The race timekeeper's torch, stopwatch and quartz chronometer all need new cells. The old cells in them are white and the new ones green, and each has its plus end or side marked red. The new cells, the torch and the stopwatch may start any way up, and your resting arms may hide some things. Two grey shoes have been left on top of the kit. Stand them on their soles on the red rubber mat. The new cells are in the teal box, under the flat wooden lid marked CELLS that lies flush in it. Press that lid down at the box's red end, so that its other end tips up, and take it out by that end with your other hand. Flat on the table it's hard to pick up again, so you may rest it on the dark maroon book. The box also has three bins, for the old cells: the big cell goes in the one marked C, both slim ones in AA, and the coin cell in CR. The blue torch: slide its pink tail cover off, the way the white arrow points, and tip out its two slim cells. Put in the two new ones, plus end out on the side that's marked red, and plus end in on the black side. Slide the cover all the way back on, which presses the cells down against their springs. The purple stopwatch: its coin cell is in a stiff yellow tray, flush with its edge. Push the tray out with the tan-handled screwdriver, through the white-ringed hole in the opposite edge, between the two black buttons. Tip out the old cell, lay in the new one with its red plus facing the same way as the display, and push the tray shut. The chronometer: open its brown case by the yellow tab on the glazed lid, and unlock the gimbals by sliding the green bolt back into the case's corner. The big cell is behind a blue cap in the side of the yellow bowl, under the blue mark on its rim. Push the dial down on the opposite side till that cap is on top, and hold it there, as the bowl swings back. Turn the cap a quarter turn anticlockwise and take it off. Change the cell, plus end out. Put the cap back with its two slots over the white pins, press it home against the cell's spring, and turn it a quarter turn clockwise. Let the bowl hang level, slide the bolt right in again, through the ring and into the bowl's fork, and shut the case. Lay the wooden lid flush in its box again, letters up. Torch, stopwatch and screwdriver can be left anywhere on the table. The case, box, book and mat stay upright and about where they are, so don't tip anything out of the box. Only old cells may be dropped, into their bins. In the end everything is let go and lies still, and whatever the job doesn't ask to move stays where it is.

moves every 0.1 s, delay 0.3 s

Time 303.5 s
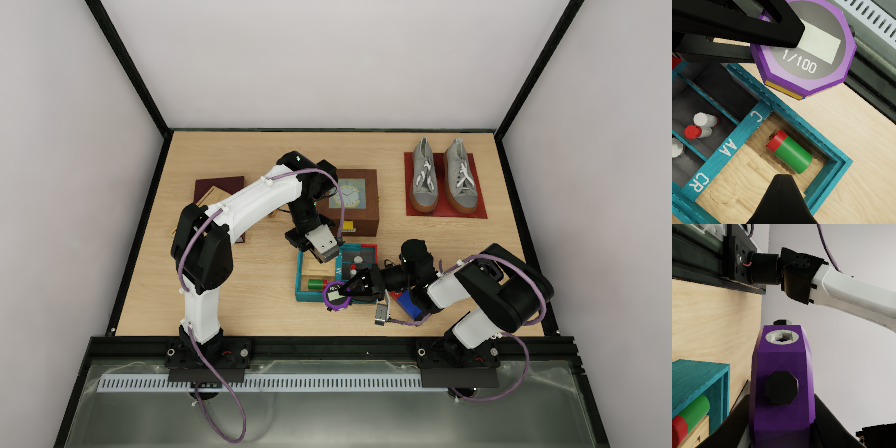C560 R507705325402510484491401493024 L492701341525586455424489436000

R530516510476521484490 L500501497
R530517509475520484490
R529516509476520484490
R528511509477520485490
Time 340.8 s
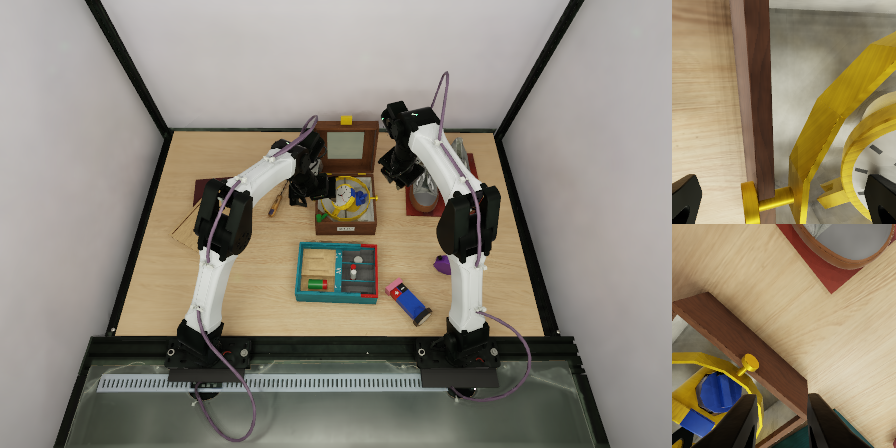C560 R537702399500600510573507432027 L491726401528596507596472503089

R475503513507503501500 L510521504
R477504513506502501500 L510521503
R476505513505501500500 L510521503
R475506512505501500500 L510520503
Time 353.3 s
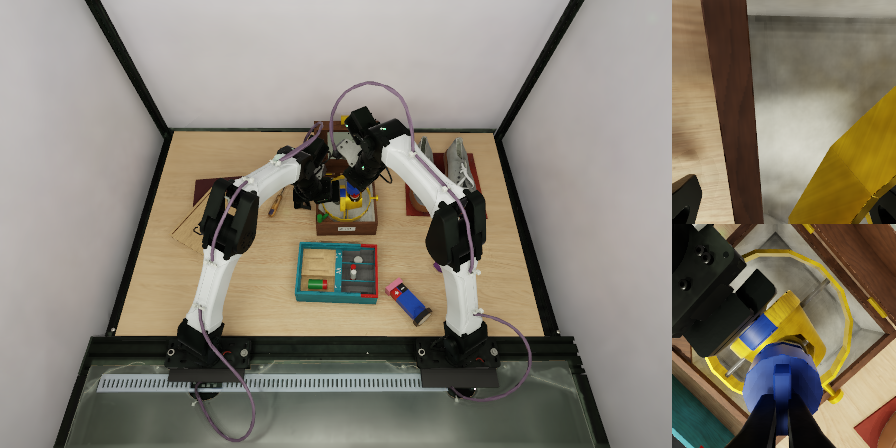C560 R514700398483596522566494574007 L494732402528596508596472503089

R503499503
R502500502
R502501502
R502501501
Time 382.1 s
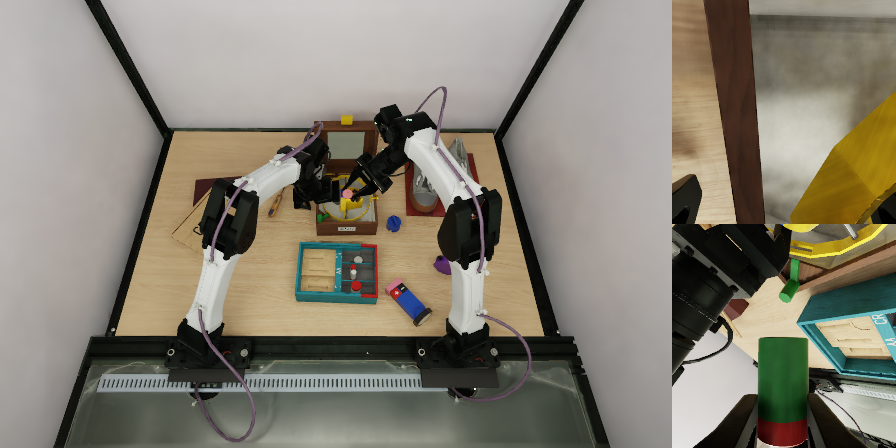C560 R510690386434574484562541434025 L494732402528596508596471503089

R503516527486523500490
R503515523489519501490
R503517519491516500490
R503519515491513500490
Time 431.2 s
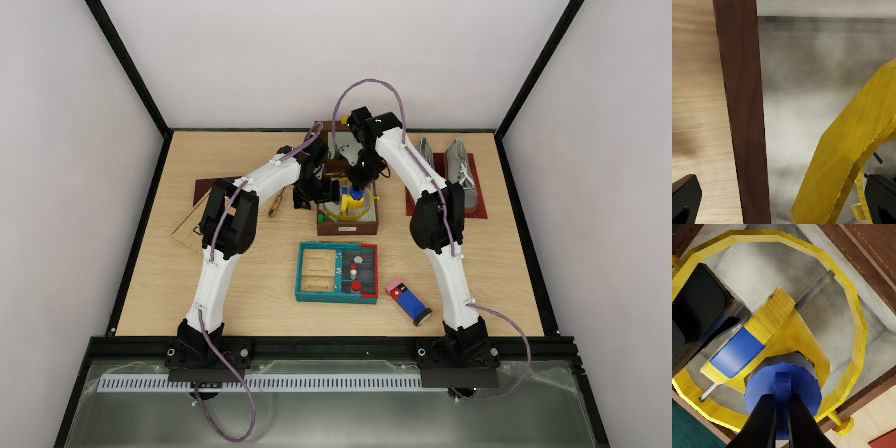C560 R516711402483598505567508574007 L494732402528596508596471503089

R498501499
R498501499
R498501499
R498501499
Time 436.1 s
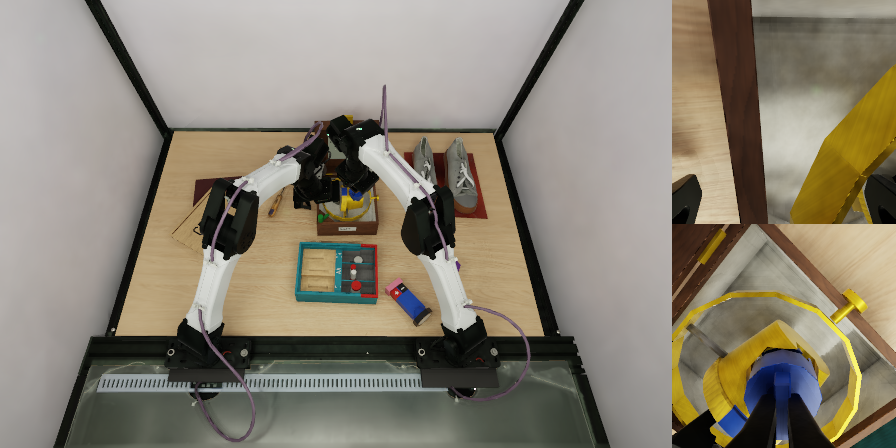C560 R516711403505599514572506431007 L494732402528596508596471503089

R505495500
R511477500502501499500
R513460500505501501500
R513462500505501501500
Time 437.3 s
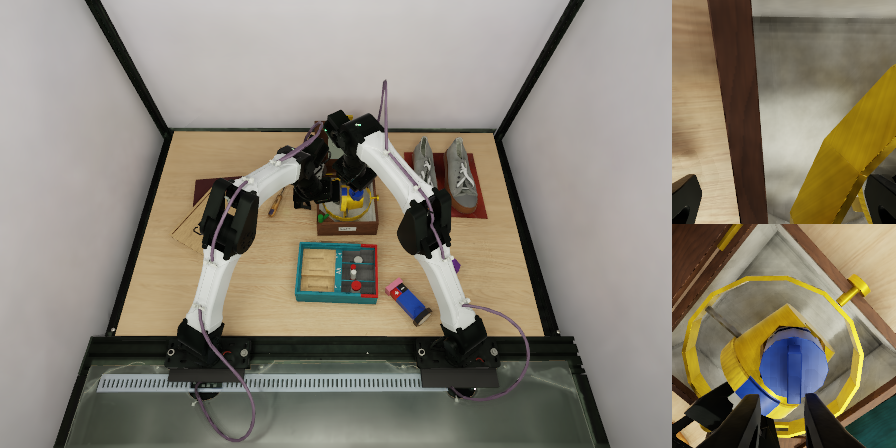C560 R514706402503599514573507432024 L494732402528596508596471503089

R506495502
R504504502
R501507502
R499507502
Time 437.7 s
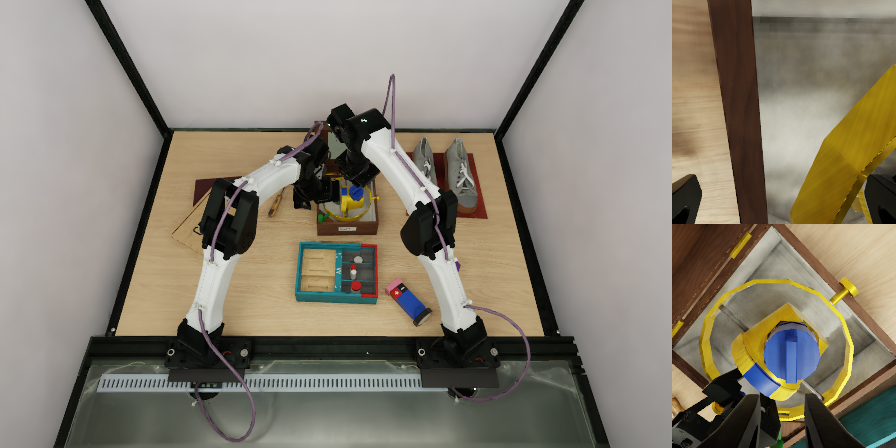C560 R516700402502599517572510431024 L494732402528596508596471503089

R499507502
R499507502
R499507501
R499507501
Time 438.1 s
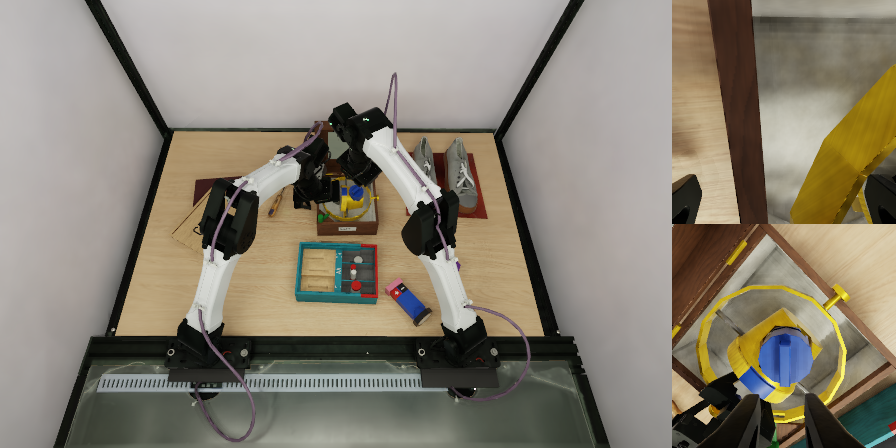C560 R517699402502598517572510432024 L494732402528596508596471503089

R499507501
R499506501
R499504500
hold
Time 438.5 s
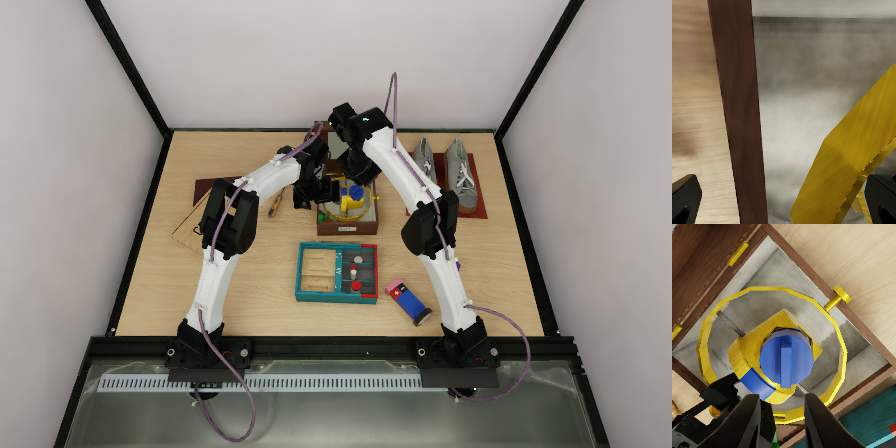C560 R516700402503599517573510432024 L494732402528596508596471503089

hold
hold
hold
hold
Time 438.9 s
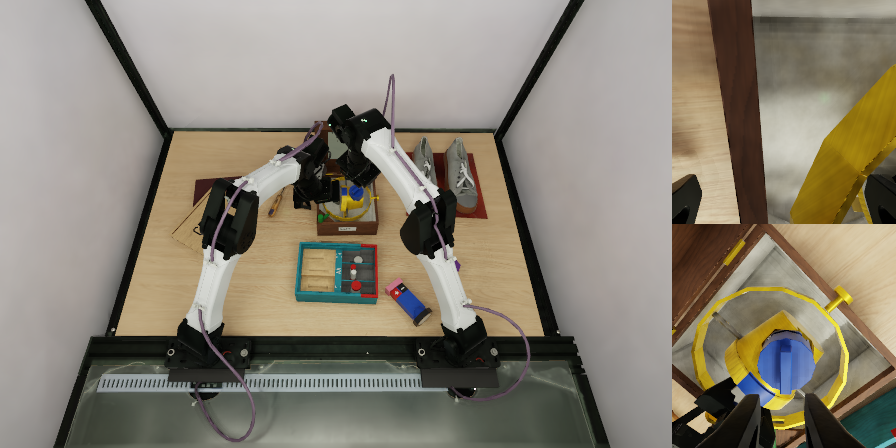C560 R516701403503599516573509432024 L494732402528596508596471503089

hold
L494496500
L488491500
L487484500
L486477500
L493472499
L497469499
R499482504507498500510 L500463500
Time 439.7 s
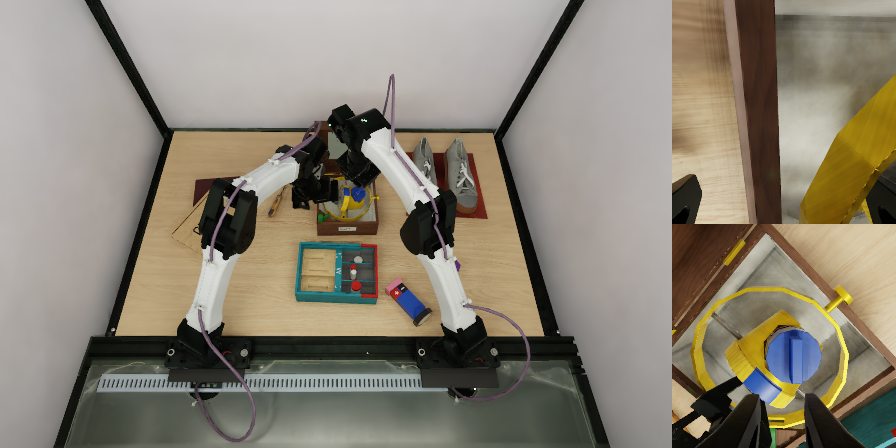C560 R516701403503599516573509432024 L492730402528596508596472503089

R498466508514495500510 L502459500
R497452513521492499524 L499460493505507501494
R496440517526490498519 L493466485508512504494
R495436518528488496512 L488477477511518507461
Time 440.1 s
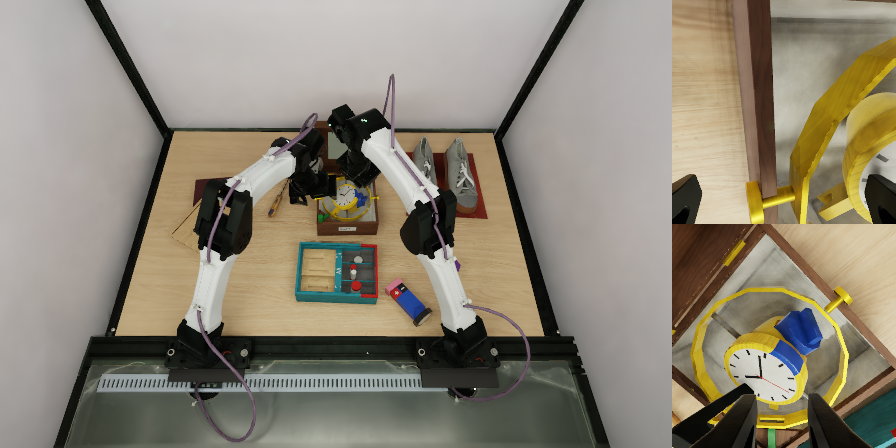C560 R517701403504598517573509432033 L492722402529595508595470503089

R495441519527487494500 L485485475513521509465
R495450522526486492500 L484493478515523510460
R495453524526486490500 L485497484518524510465
R495453525526486489500 L486498487519524510460
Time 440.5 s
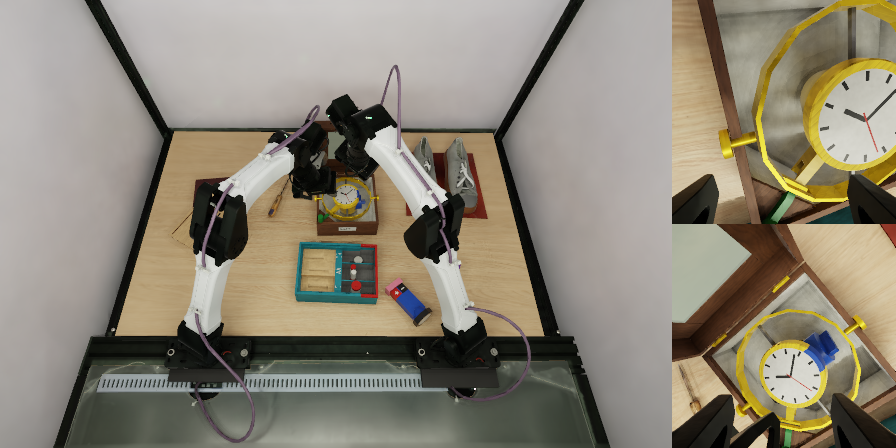C560 R515686408504591540581520445052 L493713393529595509595472485046

R495454524525486487500 L486496488520524509475
R495458525523485486500 L488494490521524509493
R495461525522485485500 L488494490521524508500
R495465525521484484500 L488494490521524509500
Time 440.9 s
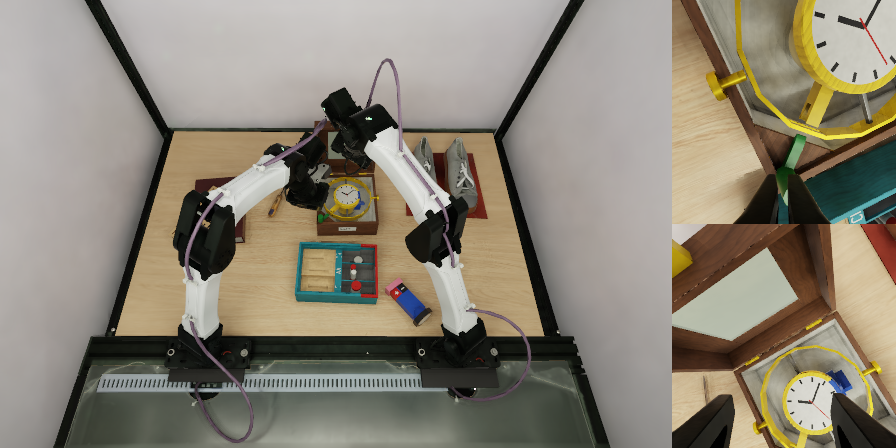C560 R513678413506582556589521459052 L490713386526596513591480463000

R495467524520484484500 L488496490521524509500
R495470517516487488500 L490496497517517507500
R495471517518488490500 L492497505513510505500
R495475516518489492500 L493498511509504504500
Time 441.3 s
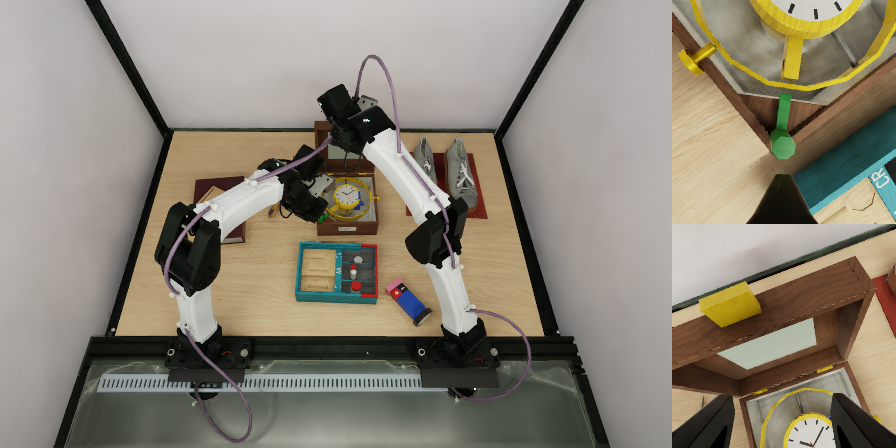C560 R512674420509573568596511476052 L489712378526594520579492440000

R495478514517489493500 L492502511506501504500
R494475515518490496500 L491503509505500504500
R494474515518492498500 L492503508504499503500
R496476513517493499500 L493503507503499503500
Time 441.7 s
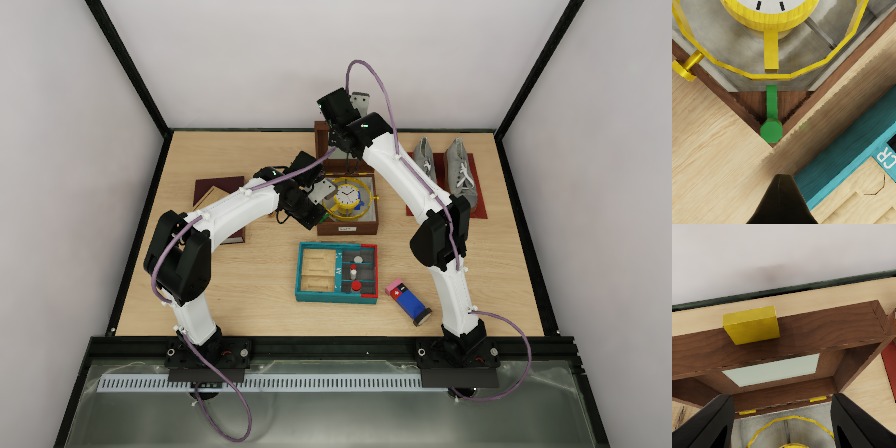C560 R511675423509566574599500488052 L489710377527593525573497432000

R496476512517493500500 L495502504
R496476512517494500500 L497500503
R496475509515495501500 L498500501
R497472507513497503500
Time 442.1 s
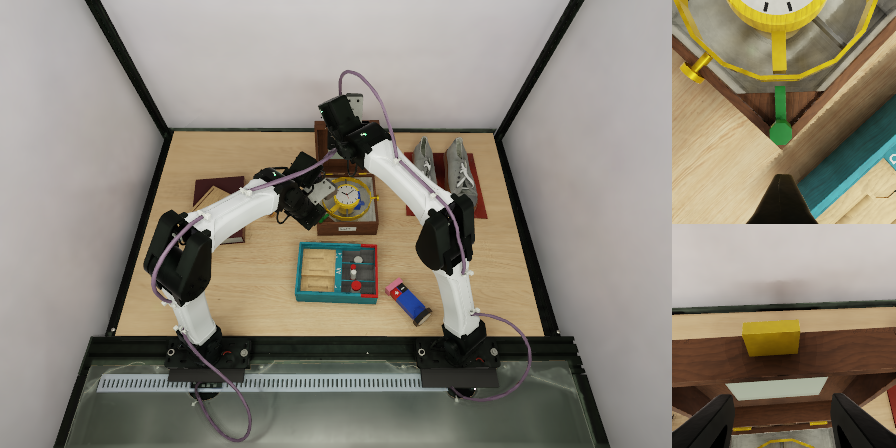C560 R509677426505559580600496497052 L488711379524593528573501431000

R499472504510498503500
R500472501509499504500
R501474500507500504500
R501475500507500504500
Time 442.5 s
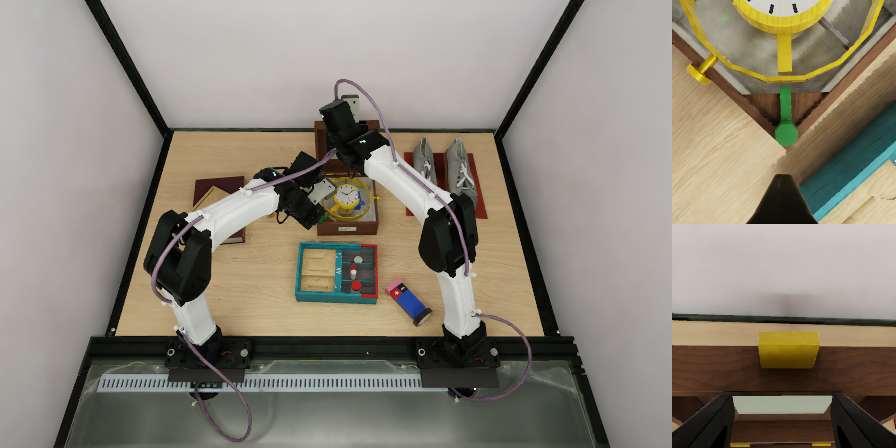C560 R507677428503554584600494501052 L487711379524593528573502431000

R502478500506500503500
R501485500505500502500
R501496501
R500505501
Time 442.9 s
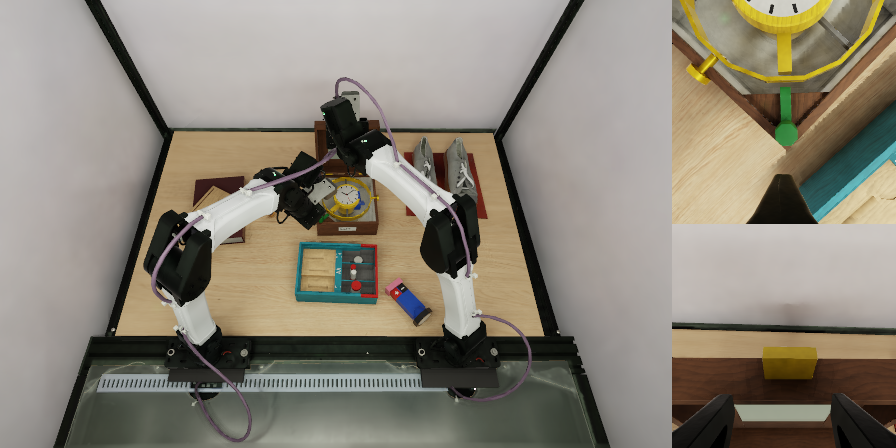C560 R507671428501550586600496502052 L487711379524593528573502431000

R500508501
R500507501
R500506501
R500506501
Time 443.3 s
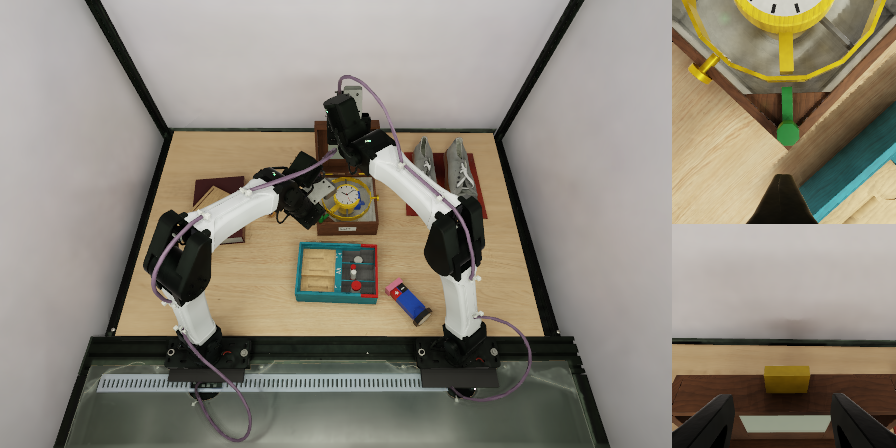C560 R508668428500547588600497501052 L487711379524593528573502431000

R500506501
R500506501
R500506501
R500506501
R500506501
R500506501
R500505501
R500505501
R500505501
R500504500
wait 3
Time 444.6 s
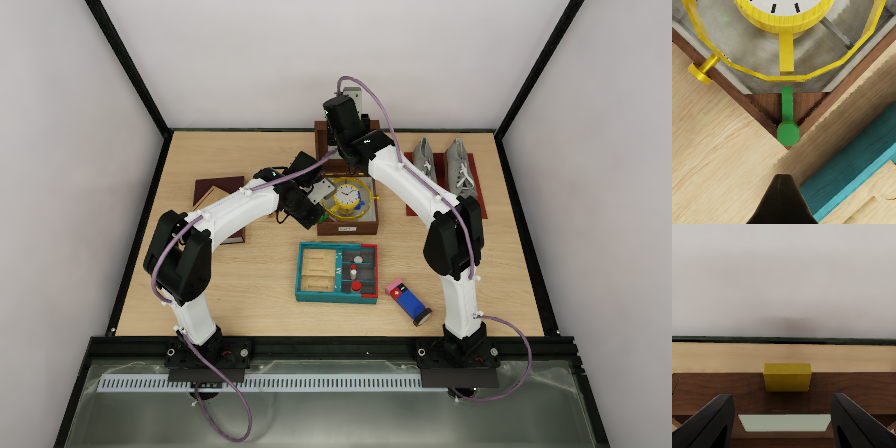C560 R507670428501548588600497501052 L487711379524593528573502431000

L500506500
L501511500
L502513501
L504509503
L506507506503499498500
L507509506503499498500
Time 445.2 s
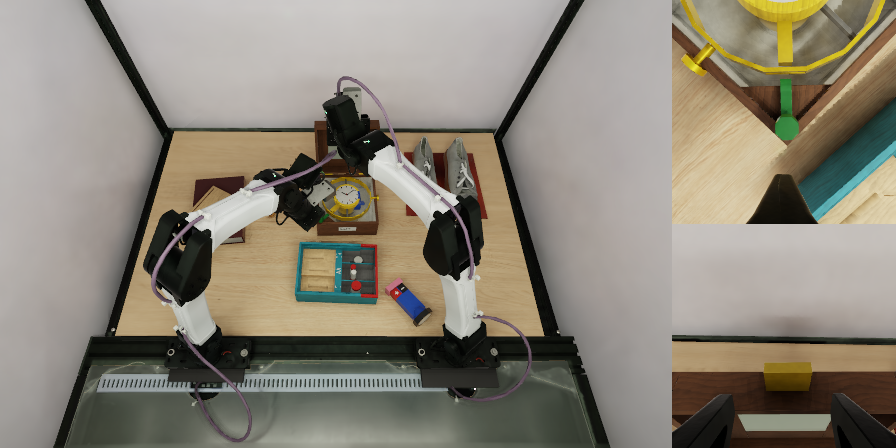C560 R507670428501548588600496501052 L486714378522594526573502431000

L507511506502499498500
L508510507
L508510507
L507510506
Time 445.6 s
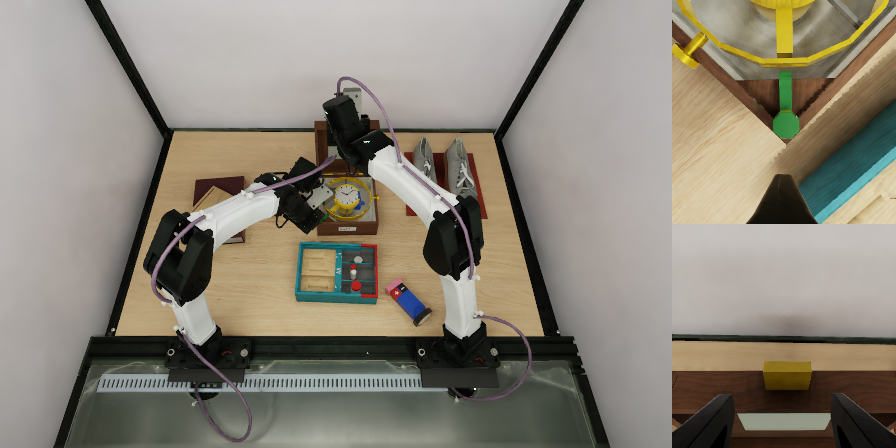C560 R508670428501548587600496501052 L486716377523594527573502432000

L506509505
L506508504
L506508504
L506508504
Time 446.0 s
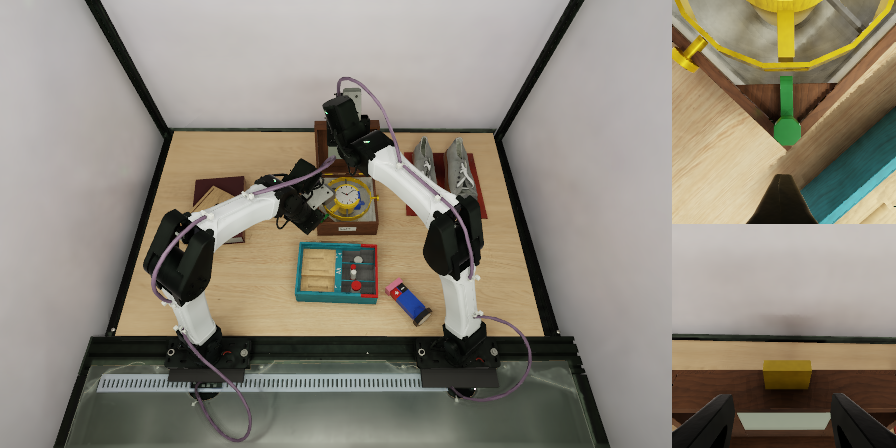C560 R508670428501549587600496501052 L486716378524593528573502432000

L506508504
L505507503
L504505502
L502501501
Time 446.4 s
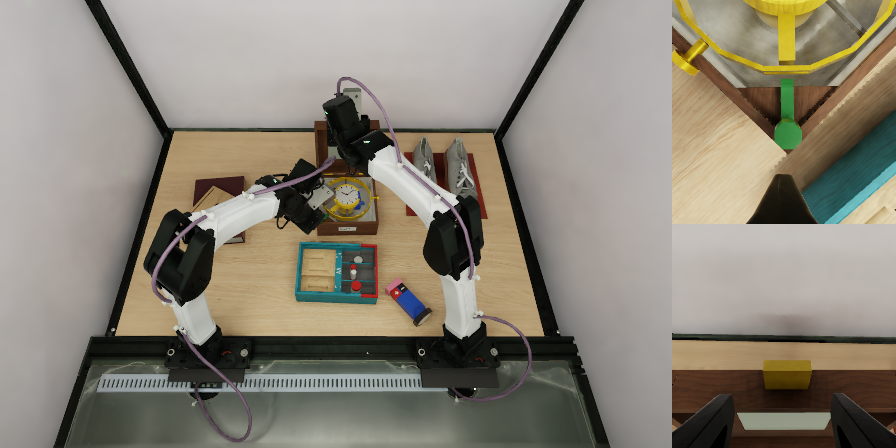C560 R508670428501549587600496501052 L487717379524593528574502432000

hold
hold
hold
hold
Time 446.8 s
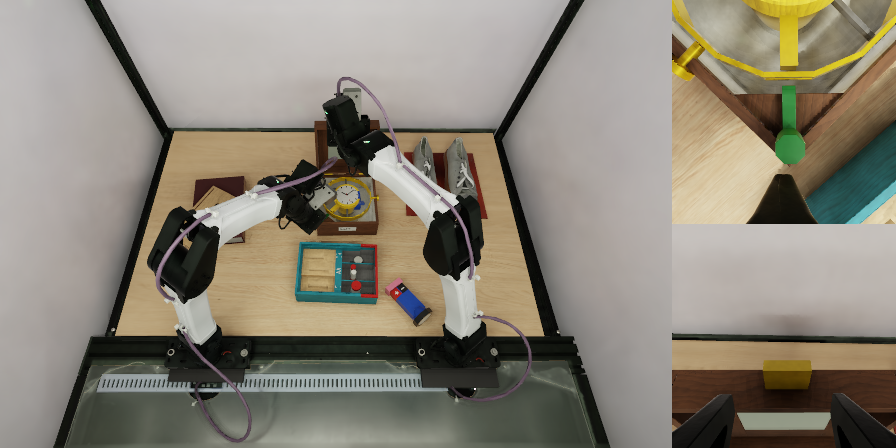C560 R508670428501549587600496501052 L487718380524593528574502433000

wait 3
L504500503
L508500507
L510499510
L512497512
L511492512
L511491512
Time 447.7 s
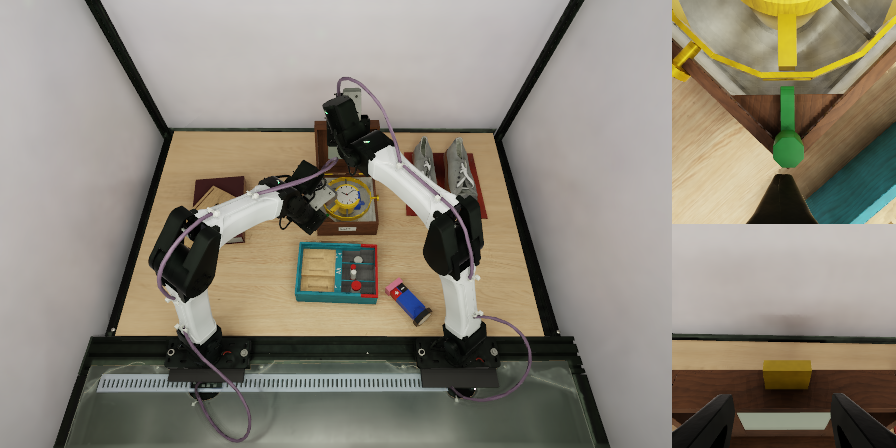C560 R508670428501549587600496501052 L488720380523593527574501432000

L511491513
L512491514
L510491512
L508491510
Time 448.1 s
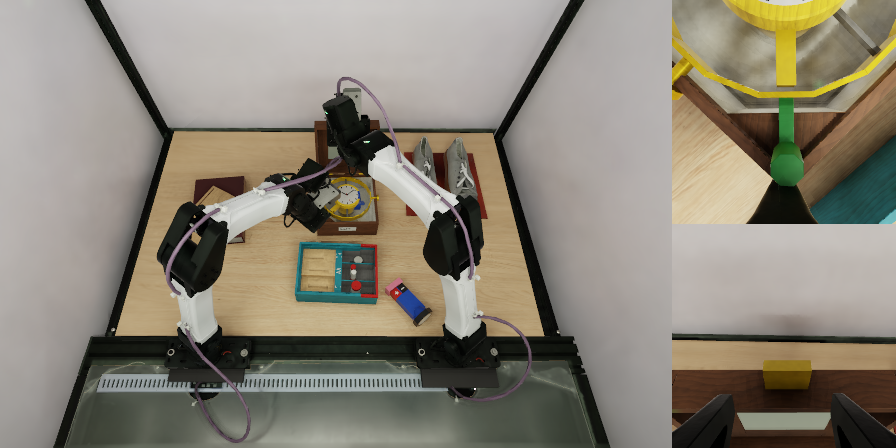C560 R508670428501549587600496501052 L490721382523594527574501432000

L506491507
L506491506
L506491507
L506491507
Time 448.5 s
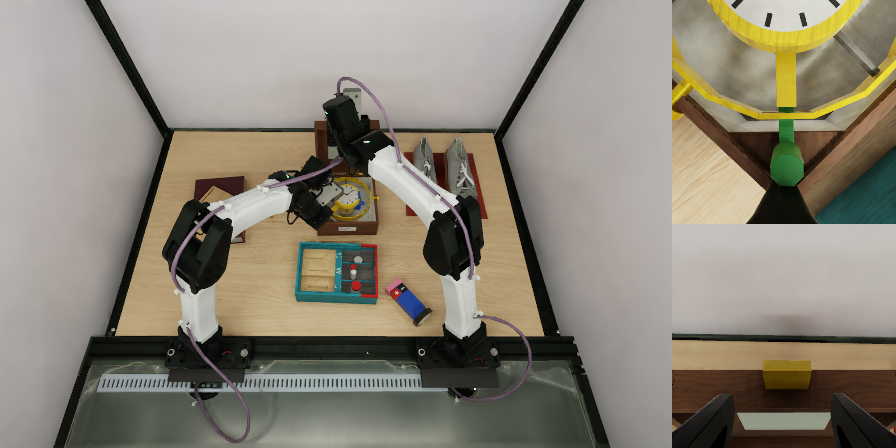C560 R508670428501549587600496501052 L492721383523594527574501432000

L505492506
L503494504
L502496503
L502497503
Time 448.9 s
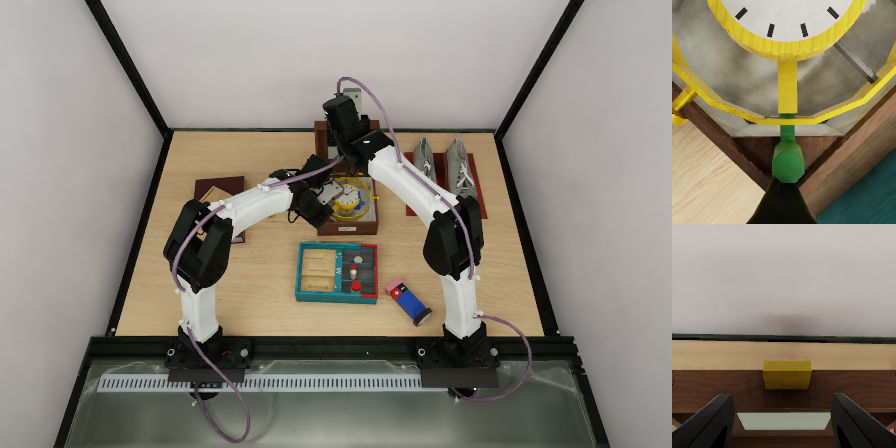C560 R508670428501549587600496501052 L492719384523593527574502433000

L502497503
L502498503
L502498503
L502498502
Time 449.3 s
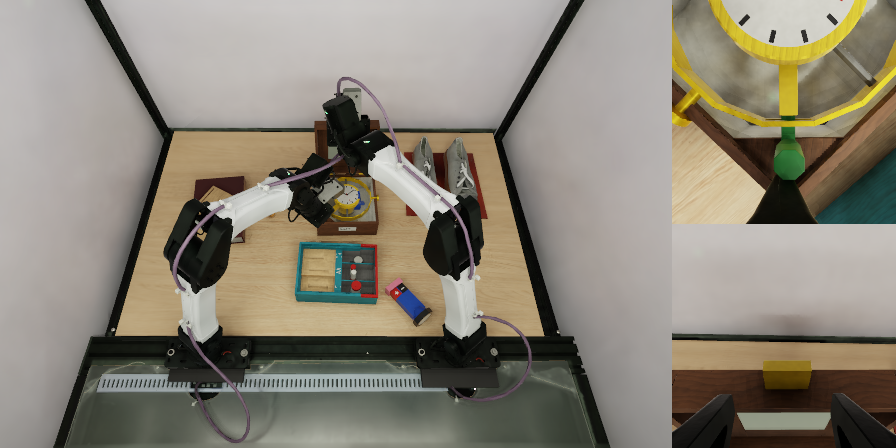C560 R508670428501549587600496501052 L492719384523593527574502433000

L502498502
L502498502
L502498502
L502498502
L502498502
L502498502
L502498502
L502498502
L502498502
L502498502
L502498502
L502498502
L502498503
L503498503
L503498503
L503498503
L503498503
L502499503
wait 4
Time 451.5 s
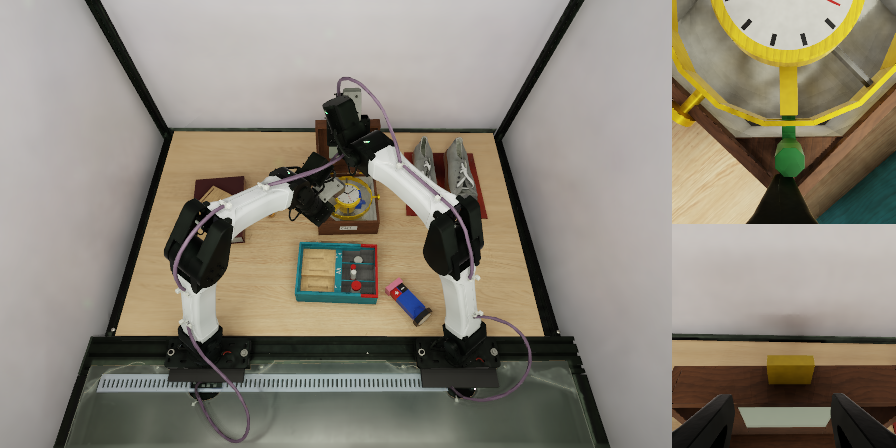C560 R508670428501549587600496501052 L493718385523593528574502433000

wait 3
R500503509 L495488496500498498500
R501506518 L490474493500496496500
R501506519 L490474492499496496500
R498510526 L478476487499491490536
R494517529499497500500 L462483481497487486536
R491517524498496500500 L444498472492483484527
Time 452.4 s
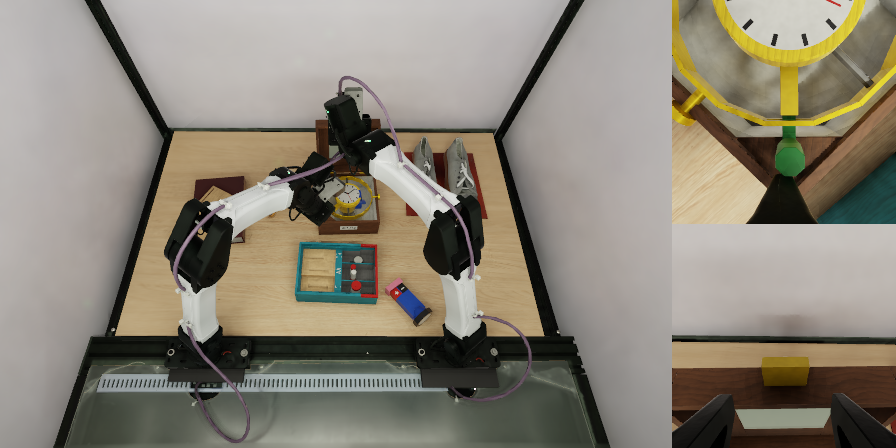C560 R510669430502548588600497499052 L494716386525592530575501434000

R491515516498495499500 L438510467489481484500
R490510509499496499500 L443514467488482482500
R489505505500496500500 L449516466488483481500
R489505505500496500500 L451515465488483480500
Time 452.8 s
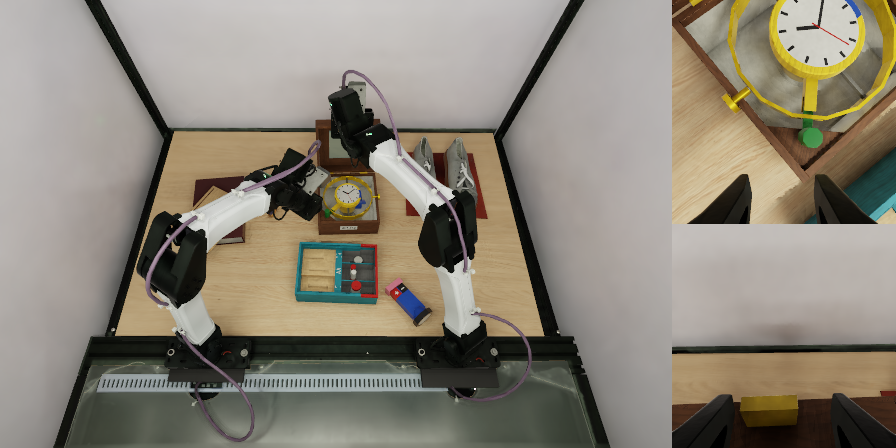C560 R511673436503548587600497498052 L483709386536585539583490445036

R489505505500496500500 L452515465489483479500
R490505505500497500500 L453515464489483479500
R492505504 L455516464488484478500
R495503502 L456517464488485478500
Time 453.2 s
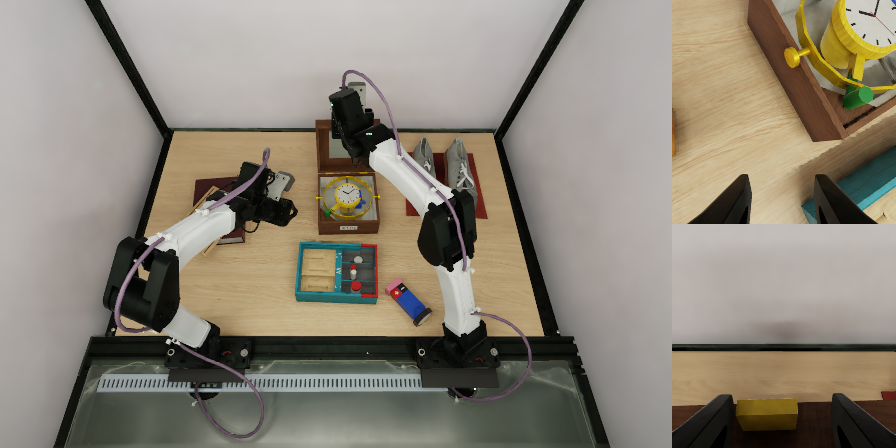C560 R510673436502549587600496500052 L468709382545577545588471462036

R498499501 L458518463488485477500
R500496501 L460519462487486476500
R500495501 L463519461487486475500
R500497500 L465519462488487474500
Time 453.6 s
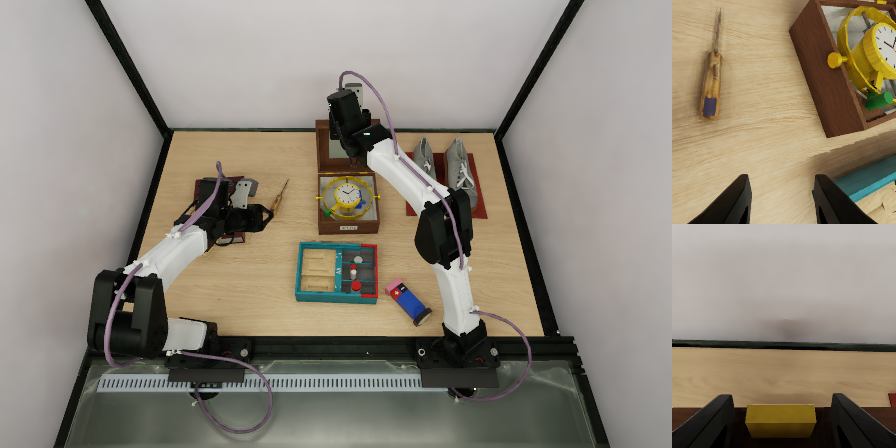C560 R509675437501550587600496502052 L452709378550567555586453479036

R500498500 L467520461488487474500
L469520460488488473500
L471519461488488472500
L473518461489488471500
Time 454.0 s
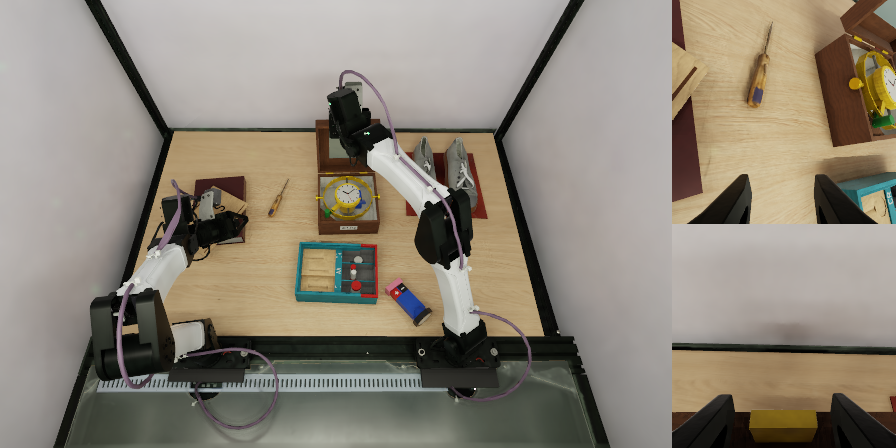C560 R509674437500548587600497502052 L436710374551557564577436495036

L476518461489488469500
L478520462489489468500
L480521462489489466500
L497519466490495472500
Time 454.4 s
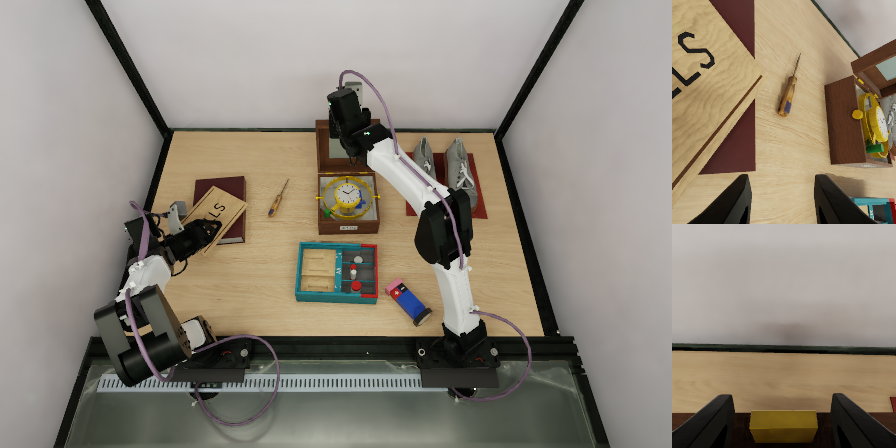C560 R509674437500548587600497502052 L419709370548547574563423508036

L502514469492495473500
L504508473494496474500
L500508474494495474500
L503507477494496477500
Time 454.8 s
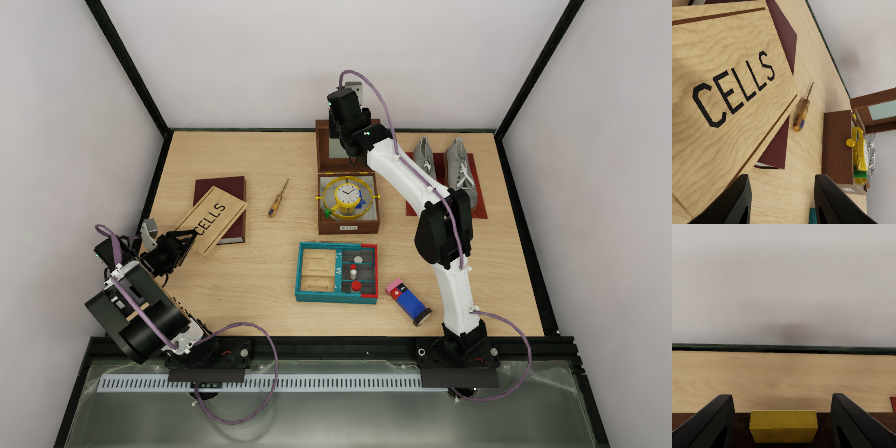C560 R509674437500548587600497502052 L408713365545542579547414519036

L508503480495498479500
L511501482496498480500
L509501482496497479500
L510502483496497479500
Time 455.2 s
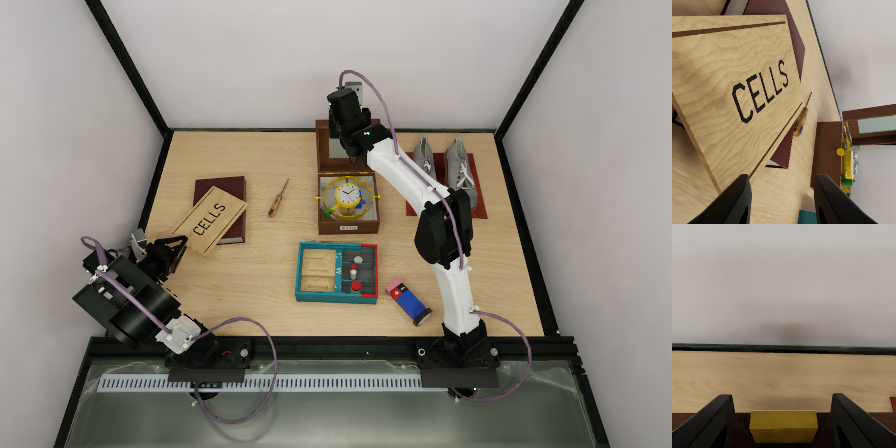C560 R509674437500548587600497502052 L402715362543538582536410523036

L512502484496498480500
L512501485497498480500
L512500485497498481500
L512499485497497480500
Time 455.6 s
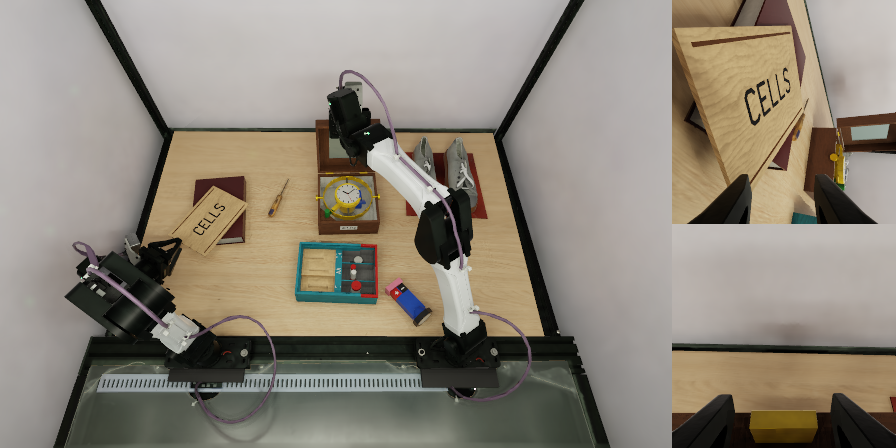C560 R509674437500548587600497502052 L398715361542536583530408525036

L515498486497498482500
L518498487497499483500
L520499488497500483500
L520499488497500484500
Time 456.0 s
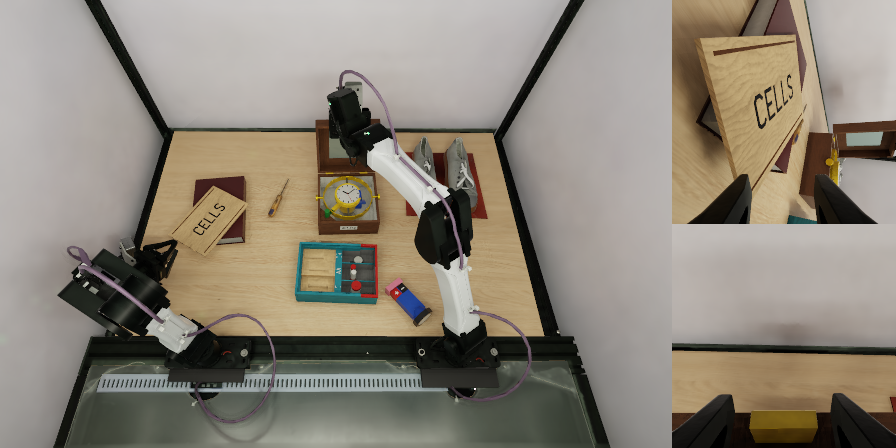C560 R509674437500548587600497502052 L395716360540535585525407526036

L520499489498500484500
L519499489498500484500
L519499489497501485500
L519502490496501486500
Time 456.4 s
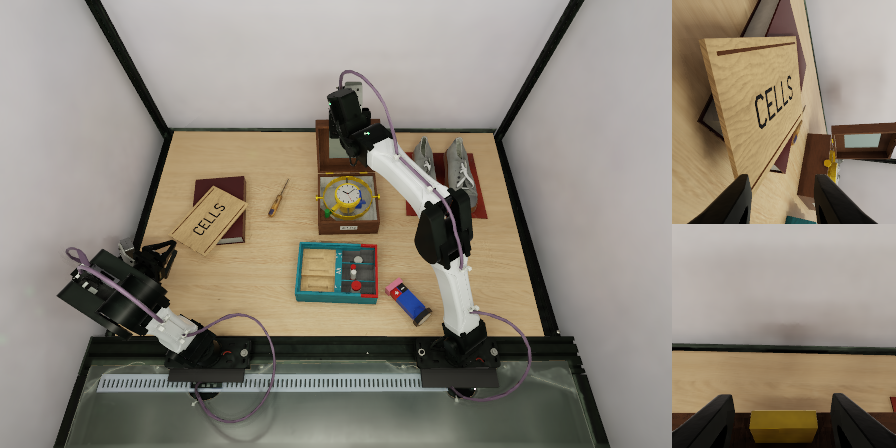C560 R509674437500548587600497502052 L395715360540534585524407526036

L517503491495501487500
L514503493495500490500
L511503494496500492500
L508503496496500494500
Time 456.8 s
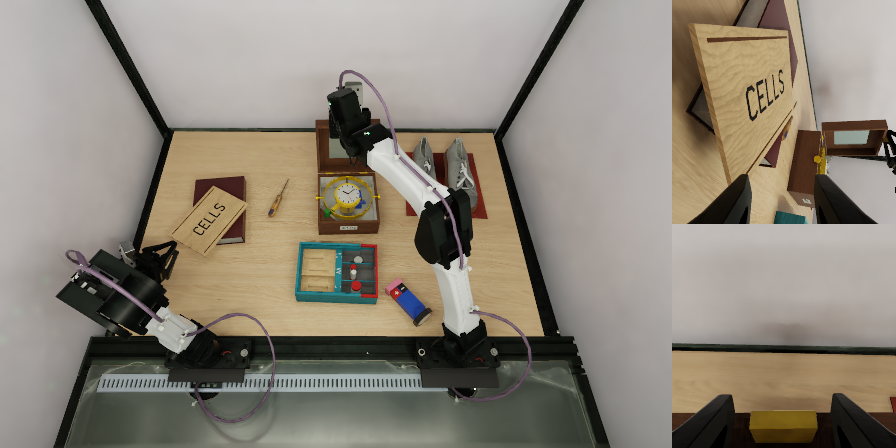C560 R509674437500548587600496502052 L397714358543530585519405525036

L504501498498500497500
hold
hold
hold
